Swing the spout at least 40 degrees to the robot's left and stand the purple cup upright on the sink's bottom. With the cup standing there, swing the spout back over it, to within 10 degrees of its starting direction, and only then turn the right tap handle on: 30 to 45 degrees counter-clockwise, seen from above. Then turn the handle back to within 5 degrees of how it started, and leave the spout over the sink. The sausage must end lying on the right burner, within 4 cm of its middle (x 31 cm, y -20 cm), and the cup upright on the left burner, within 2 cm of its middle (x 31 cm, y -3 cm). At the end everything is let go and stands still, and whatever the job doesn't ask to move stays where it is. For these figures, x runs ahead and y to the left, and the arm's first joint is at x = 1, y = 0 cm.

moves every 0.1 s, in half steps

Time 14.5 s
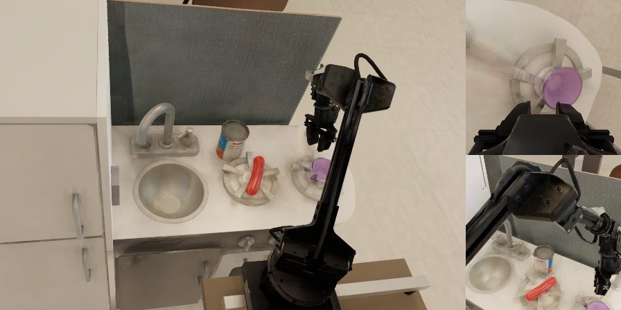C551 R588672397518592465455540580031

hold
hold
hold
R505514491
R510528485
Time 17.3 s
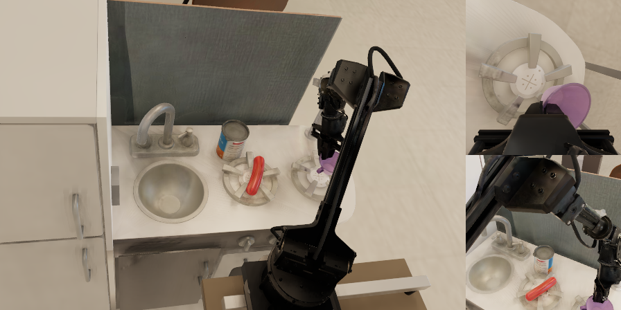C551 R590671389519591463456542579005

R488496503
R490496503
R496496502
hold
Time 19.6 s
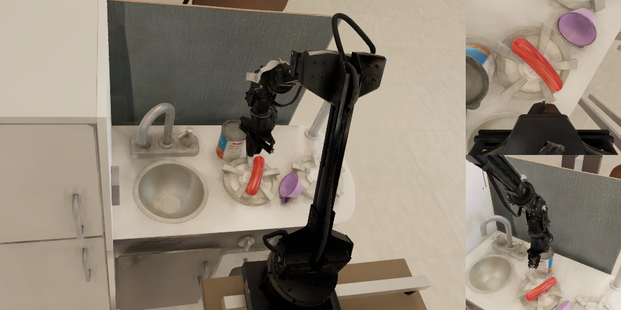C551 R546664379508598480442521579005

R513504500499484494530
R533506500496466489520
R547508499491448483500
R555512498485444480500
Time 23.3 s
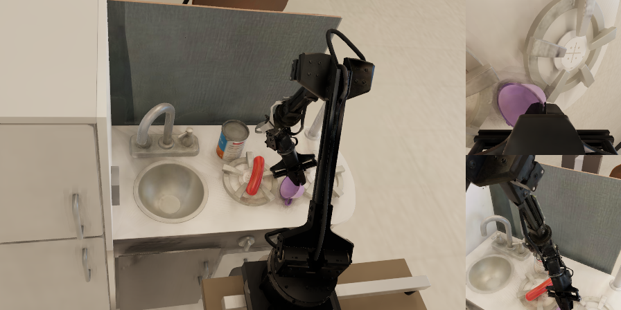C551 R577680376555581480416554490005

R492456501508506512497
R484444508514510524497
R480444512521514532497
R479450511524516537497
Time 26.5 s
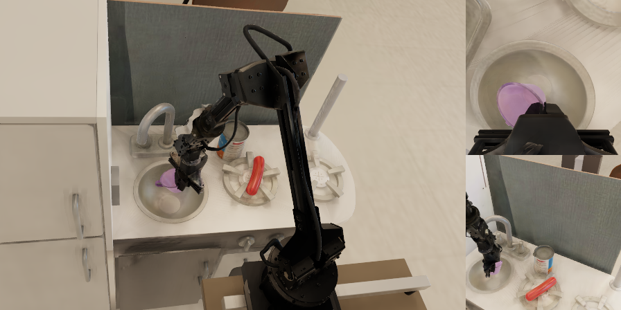C551 R512686367496600503431494572004

R496572489
R495546493
R494534495
R494522495
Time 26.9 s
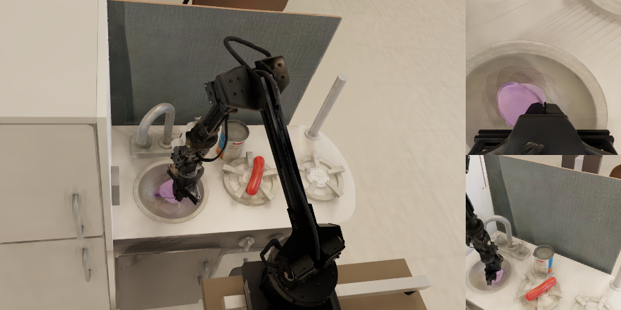C551 R512694367496600503432495573004

R495516493
R494508498500498500537
R494504498500498500537
R492504497500498500526
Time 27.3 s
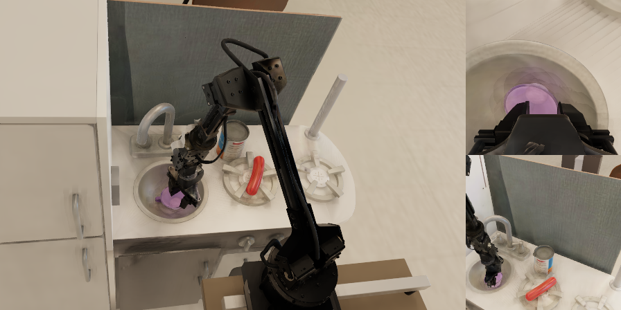C551 R512695367496600503432495573037

R495504496500498500507
R495504496
R495502496
hold
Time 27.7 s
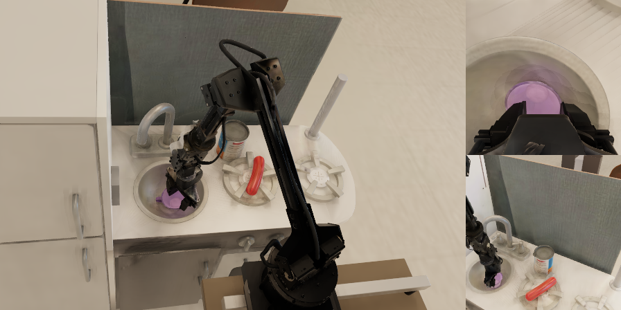C551 R511695367496600503431495572040

hold
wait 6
R500488500
R500476503
R498478509495500493500
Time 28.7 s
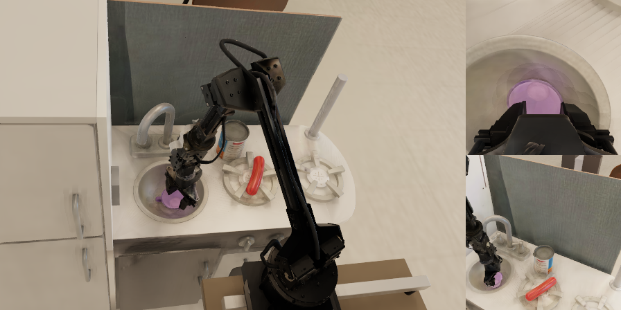C551 R511694367497600501431497572040

R497482513492500488500
R496490515497500495466
R501496506500498500466
R503498500500498500480
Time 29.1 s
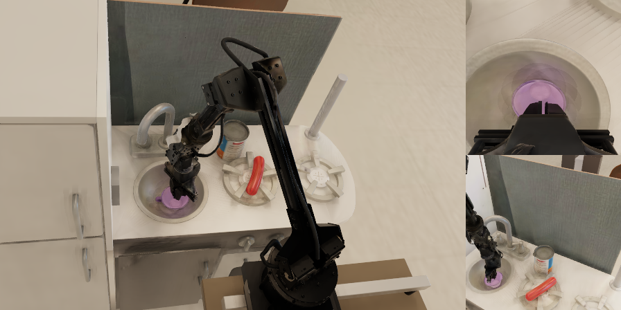C551 R510693368500600499431501572005

hold
hold
R503498500500500497505
R502498501501500498505
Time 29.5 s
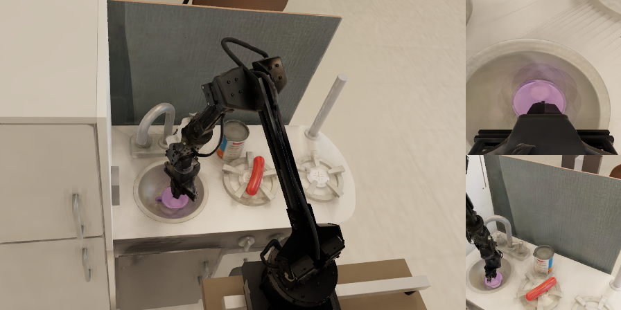C551 R511693368500600499431501572002

R503498500500500500505
R499498502500500500505
hold
hold
R502502497
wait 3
R500516500
R500530500
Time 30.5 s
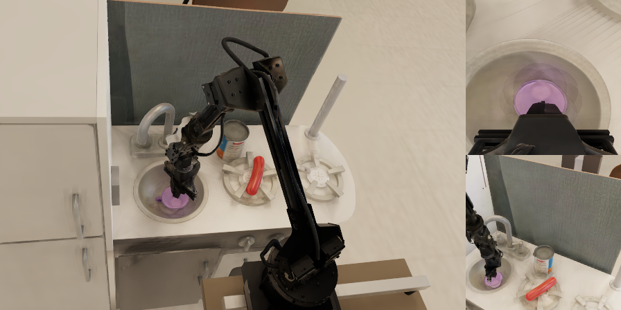C551 R510693369500600499431501572002

R496534502
R496542499
R487528497
R480514497
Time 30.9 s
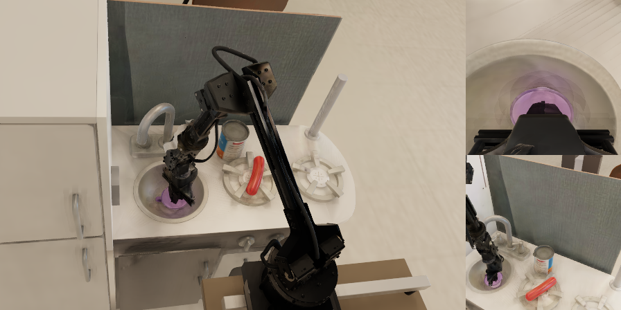C551 R509699369500600499431501572002

R480504497
R484502498
R492504497
R495504496
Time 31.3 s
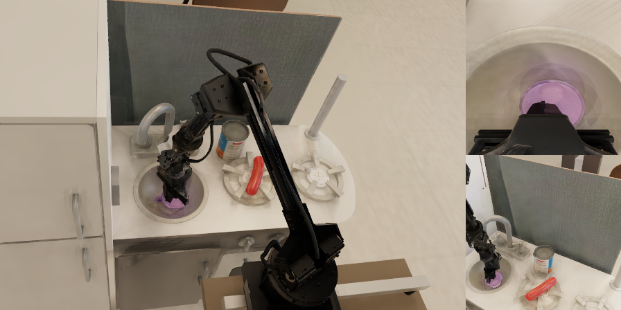C551 R507699369500600500431500572002

R500492500
R501482498
R501464498
R501446498
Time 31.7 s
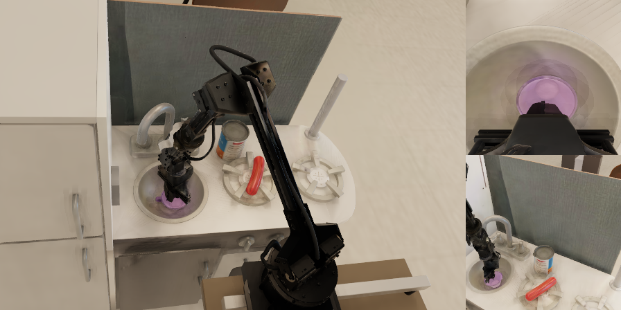C551 R507695368501600499431501572002

R499452502
R499464502
R501484498
R503494500
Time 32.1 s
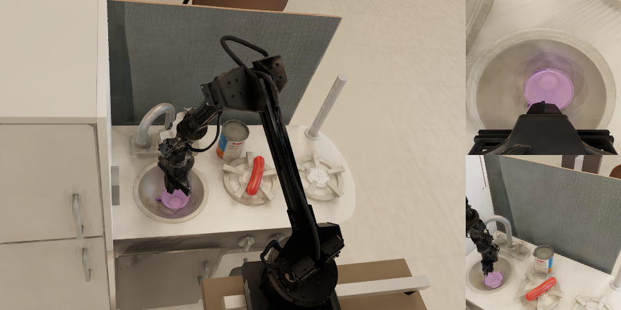C551 R507689369500600499430500572002

hold
hold
R501482498500500500537
R501464498500500500537
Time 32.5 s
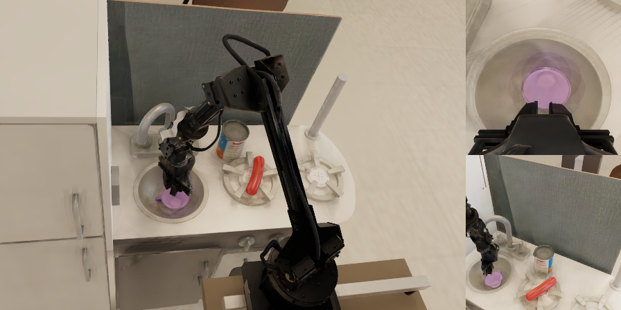C551 R507687368500600499430501572025

R496422505502500501522
R496390505502500501505
R494368508
R495362506
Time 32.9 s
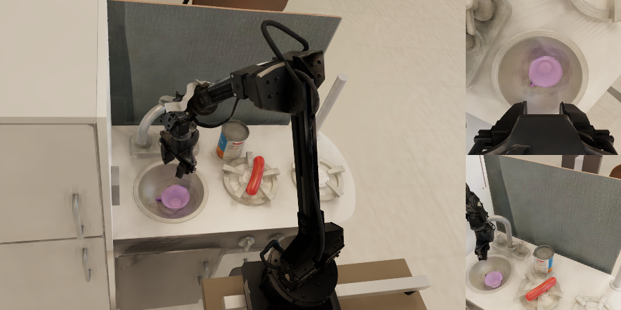C551 R507665368501600497430503572038

R487378523503498502500
R479394539505494504500
R467424571506486502500
R459450590504480501500
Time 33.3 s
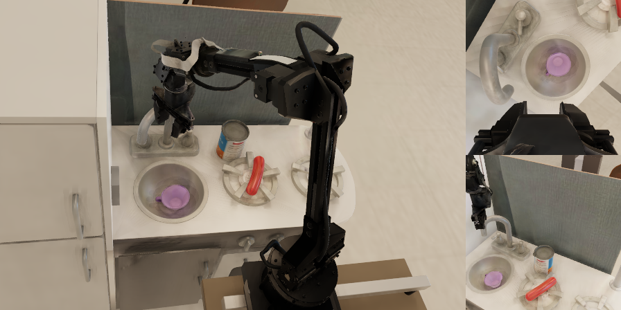C551 R500644377499600500425500566038

R453488582502486501500
R456526562
R474552536
R490566513
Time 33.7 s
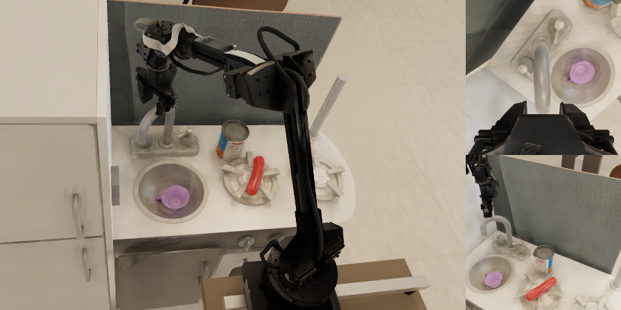C551 R493649388500600499422500563038

R504550498500482500487
R512526494500468500487
R520510491498452499493
R525504491500440500500
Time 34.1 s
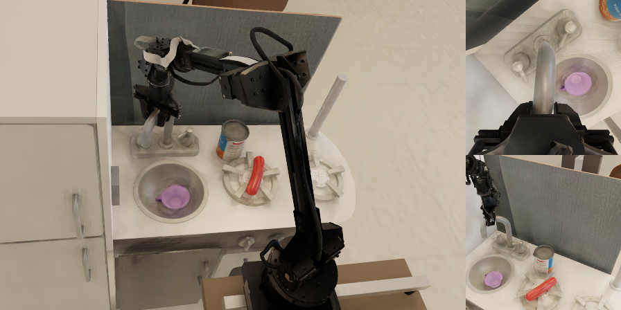C551 R495655386501600498407502537026

R531502494500438500500
R532498498500438500500
R533498503500440500500
R533500506502440501500
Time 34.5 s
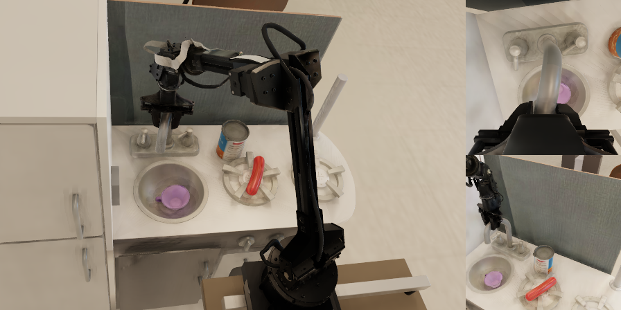C551 R500655385501600497401501488026

R528500507502458501500
R522498507500474500500
R512500507500486500500
R508500506
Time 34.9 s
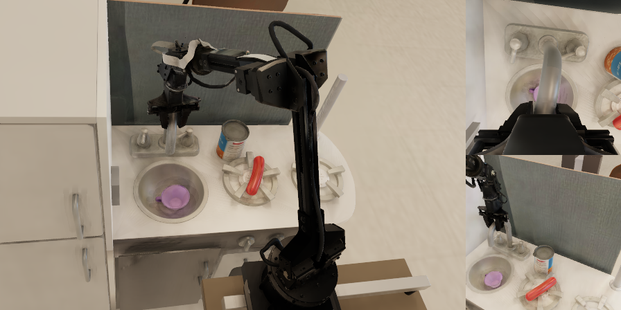C551 R502655385501600497404500471026

R506500505
R506500505
R506500505
R503500502
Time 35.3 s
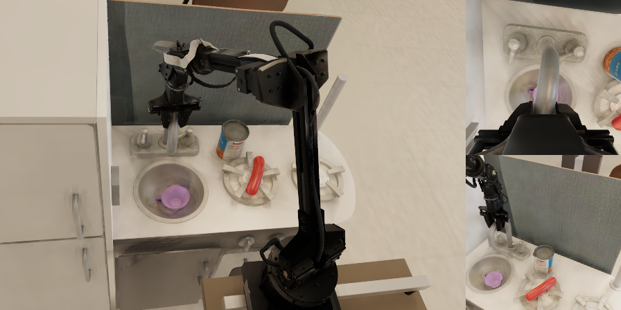C551 R503655385501600497404500471026

hold
hold
hold
R500484500502500501510
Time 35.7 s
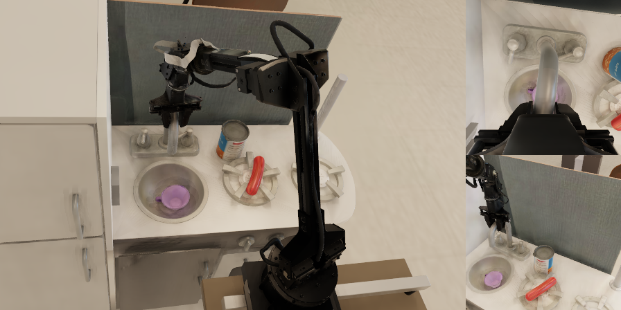C551 R503655386501600498404500471028

R498468499500500500510
R499446502500504500506
R499436502500506500500
R517454514503524502500
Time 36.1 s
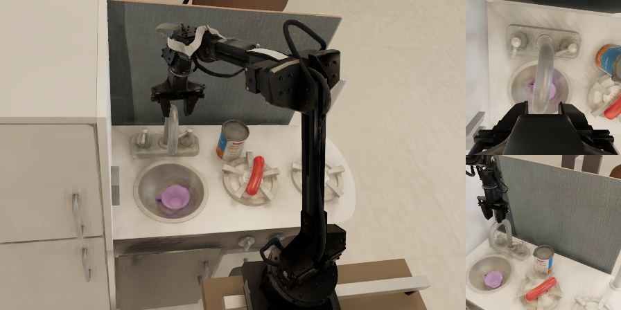C551 R504645386501600498403500474036

R534478522503542502500
R555496531500558500500
R564504532500568500500
R546520532500574500500
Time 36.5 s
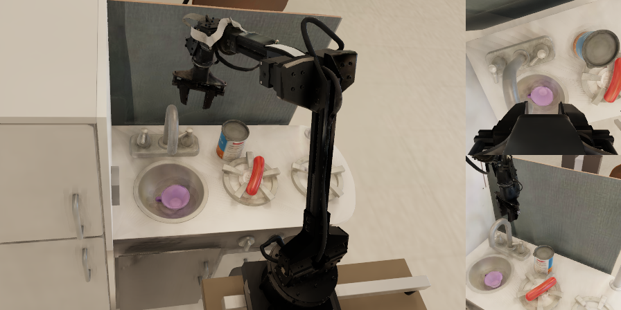C551 R514644392500600499402500517036

R525540530499576502500
R503552525500572500500
R493564522497572500500
R488564521497568500500
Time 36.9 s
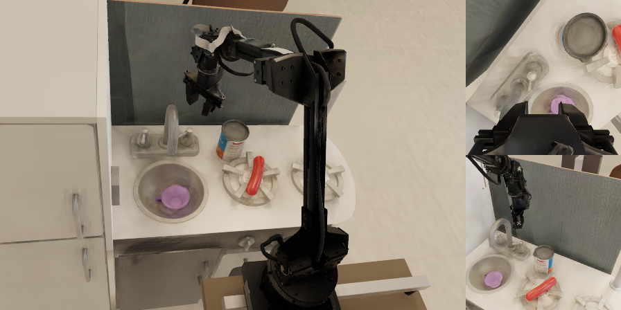C551 R515653397500600499426500567036

R487562523499566502500
R484566518500548500500
R483576509497530500500
R486578502497514500500
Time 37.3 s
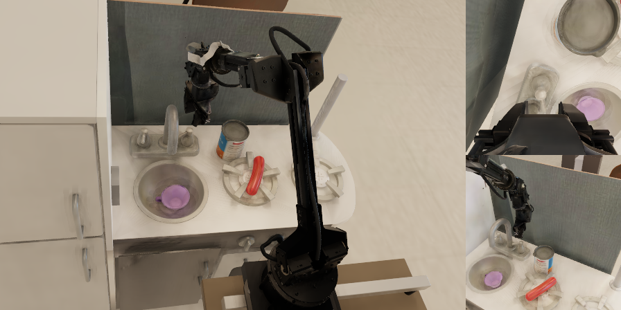C551 R514667401499600500450500587036

R484574498
R489560494
R492546494
R492524497
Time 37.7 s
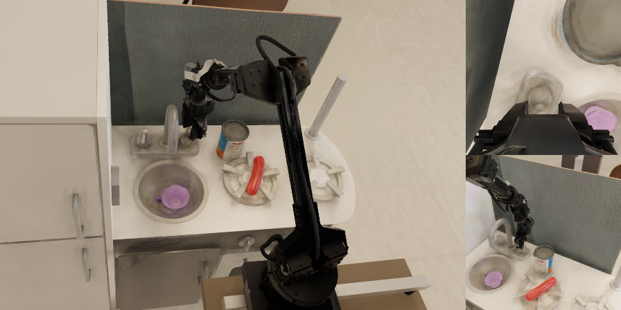C551 R514677400500600499451501587036

R492510497
R492502501
R490500500
R493502499
